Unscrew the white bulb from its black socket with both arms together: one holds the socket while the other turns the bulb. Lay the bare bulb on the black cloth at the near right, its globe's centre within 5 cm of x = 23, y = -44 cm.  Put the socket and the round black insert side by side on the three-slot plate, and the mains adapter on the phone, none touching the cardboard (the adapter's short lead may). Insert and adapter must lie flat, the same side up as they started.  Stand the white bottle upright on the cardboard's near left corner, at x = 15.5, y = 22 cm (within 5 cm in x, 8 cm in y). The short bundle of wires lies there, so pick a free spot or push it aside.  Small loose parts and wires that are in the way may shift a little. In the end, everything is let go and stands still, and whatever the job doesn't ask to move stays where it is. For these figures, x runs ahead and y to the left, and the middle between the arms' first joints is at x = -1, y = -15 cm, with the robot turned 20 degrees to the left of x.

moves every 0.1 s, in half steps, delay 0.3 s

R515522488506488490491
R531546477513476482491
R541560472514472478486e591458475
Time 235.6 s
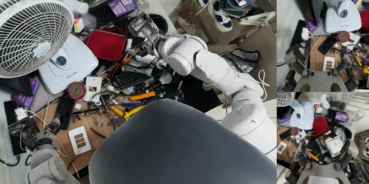C576 R497679341440559553566500575121e599687291 L403705266459558571586498551121e473701165

R544564471513474475490e590448481
R545562474514472474486
R543562470512470474491
R543562470510470476487
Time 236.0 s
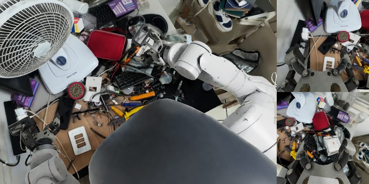C576 R503688336438562548550484585105e610682287 L403705266459558571586498551121e473701165

R543560470509470478491
R543562470511470479486
R543562470513470480490
R544562468513472480486
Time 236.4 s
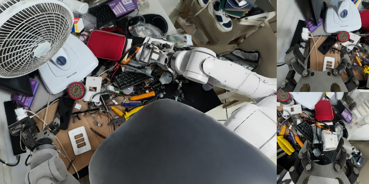C576 R511700330438568540525469592089e622674281 L403705266459558571586498551121e473701165

R544562468514474478490
R527540479507484485495
R527540479509484486491
R533550478516480482491
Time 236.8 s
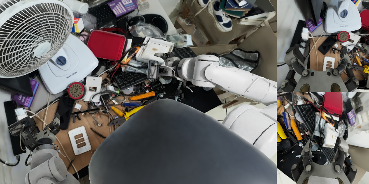C576 R519712324440572535500457590073e630668275 L403705266459558571586498551121e473701165

R526542478509488486494
R523538479510488488493
R531546481518484483494
R535556475522492483500
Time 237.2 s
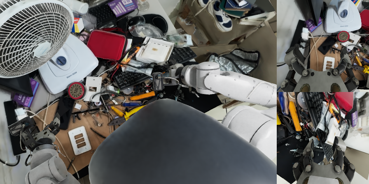C576 R524720321444575534486451586064e633664272 L403705266459558571586498551121e473701165

R532550480526500488500
R516534479512500496500
R513530482512506489500
R518528495519512481500
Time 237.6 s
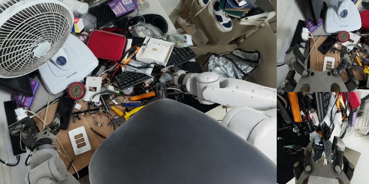C576 R529727319449574544477439575058e635662270 L403705266459558571586498551121e473701165

R506520490510508488500
R503514495509504494500
R507514497512504496500
R509518494510504495500
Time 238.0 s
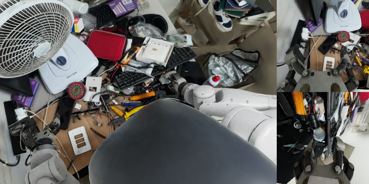C576 R533733317459573555474433569058e634664269 L403705266459558571586498551121e473701165

R508516495506502494500
R507514497505502496500
R506512499507502497500
R507512497507502497500
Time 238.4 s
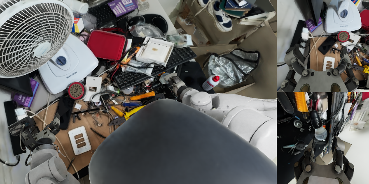C576 R535736316462570561473429565058e632667267 L403705266459558571586498551121e473701165

R507510497507502497500
R504508498
R503504499
R501500503
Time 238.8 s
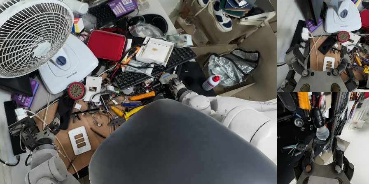C576 R536738316465568565471426561058e632669266 L403705266459558571586498551121e473701165

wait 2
R501498503493500496500
R500496504485500493500
R497490508492500497500
R497492508
